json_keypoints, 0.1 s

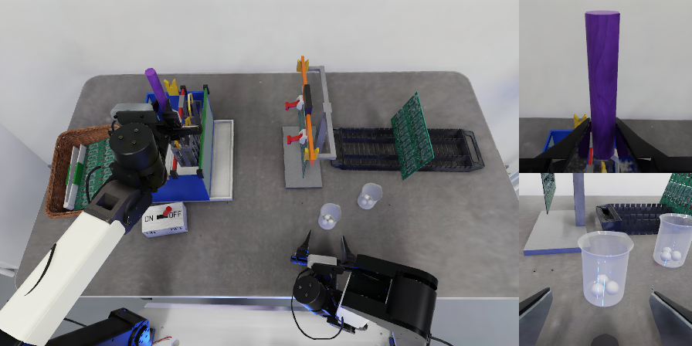R 253 -141 48, 97 -14 -19, -14 -99 0, 78. L 413 224 369, 98 6 -16, 6 -100 1, 18. Camera -7 5 870, 47 4 -88, 4 -100 -2
{"right": {"points": [136.3, -124.6, 70.8, 260.0, -92.8, 48.7, 246.1, -189.8, 48.3]}, "left": {"points": [294.4, 216.6, 388.2, 413.7, 204.9, 368.9, 411.4, 242.7, 368.6]}}

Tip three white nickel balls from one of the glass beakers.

{"right": {"points": [136.5, -124.6, 71.0, 260.1, -92.7, 48.8, 246.2, -189.7, 48.4]}, "left": {"points": [294.2, 215.9, 430.9, 412.6, 212.6, 409.3, 411.4, 232.8, 409.2]}}
